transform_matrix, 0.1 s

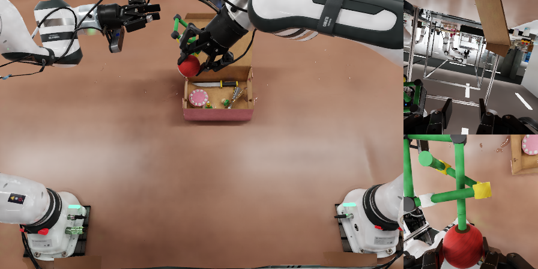R 311 57 411, -20 65 -74, -19 -76 -62, 53. L 554 164 352, 6 -100 7, 98 5 -20, 42. Camera -121 20 1020, 37 1 -93, -1 -100 -1
right matrix: 0.961 -0.190 -0.201 0.311 -0.016 -0.763 0.646 0.057 -0.276 -0.618 -0.736 0.411; gripper: 0.053
left matrix: -0.196 0.979 0.060 0.554 -0.080 0.045 -0.996 0.164 -0.977 -0.200 0.070 0.352; gripper: 0.042

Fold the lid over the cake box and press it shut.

right matrix: 0.876 -0.478 -0.064 0.337 -0.360 -0.737 0.572 0.052 -0.321 -0.478 -0.818 0.354; gripper: 0.013
left matrix: -0.051 0.999 -0.007 0.614 -0.021 -0.008 -1.000 0.146 -0.998 -0.051 0.022 0.289
